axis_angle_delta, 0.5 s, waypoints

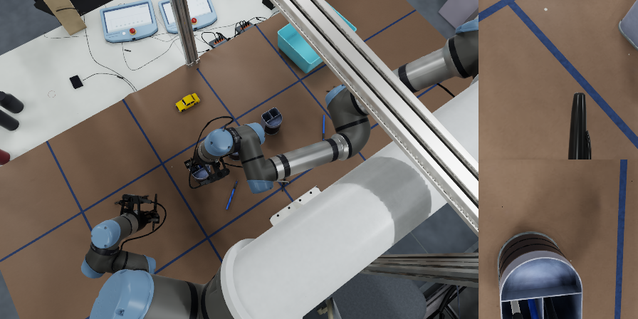R 443 264 226, 27 22 -94, 4 97 24, 36. L 392 516 128, 15 -37 -92, -68 -71 17, 9. Camera 61 329 1361, 25 -17 -95, -56 -83 0

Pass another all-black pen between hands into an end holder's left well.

right position: -5.3 5.5 6.3; rotation: 0.99 -0.16 -0.03 23.6; gripper: 3.5
left position: 0.3 -8.6 8.8; rotation: -0.36 -0.36 -0.86 38.4; gripper: 0.0
